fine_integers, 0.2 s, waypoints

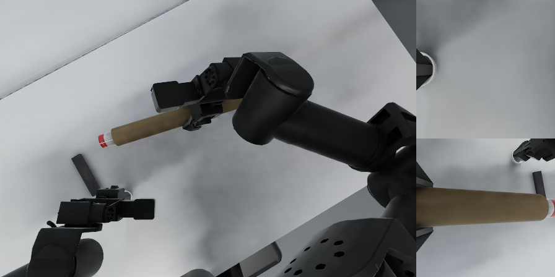R 318 -197 144, 10 49 -87, 98 -21 0, 46. L 220 79 17, 0 -1 -100, -86 50 -1, 0. Camera 182 -188 712, 10 -5 -99, -49 -87 0
31777,-19716,14376,-21427,-17348,-5694,4597,21970,7852,1730,15661,-27227,97,0

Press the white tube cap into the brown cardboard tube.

31783,-19722,14377,-21453,-17345,-5697,75,21961,7891,1712,15686,-27227,88,0
